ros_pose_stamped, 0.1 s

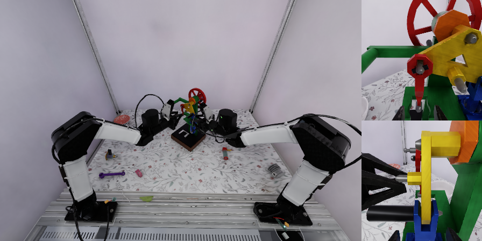R 374 -57 224, 67 73 -14, 74 -67 2, 46. L 404 33 233, 74 -68 -4, -68 -74 1, 29. Camera -176 4 666, 77 2 -64, 1 -100 -2
right_pose: {position: {x: 0.3741, y: -0.0570, z: 0.2242}, orientation: {x: -0.687, y: -0.311, z: -0.603, w: 0.260}}
right_gripper: {position: 0.0457}
left_pose: {position: {x: 0.4042, y: 0.0325, z: 0.2327}, orientation: {x: 0.674, y: -0.260, z: 0.644, w: 0.253}}
left_gripper: {position: 0.0293}

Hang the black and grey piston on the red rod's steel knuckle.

right_pose: {position: {x: 0.3559, y: -0.0873, z: 0.2255}, orientation: {x: -0.693, y: -0.313, z: -0.595, w: 0.260}}
right_gripper: {position: 0.0467}
left_pose: {position: {x: 0.3994, y: 0.0383, z: 0.2416}, orientation: {x: 0.668, y: -0.269, z: 0.645, w: 0.255}}
left_gripper: {position: 0.0299}
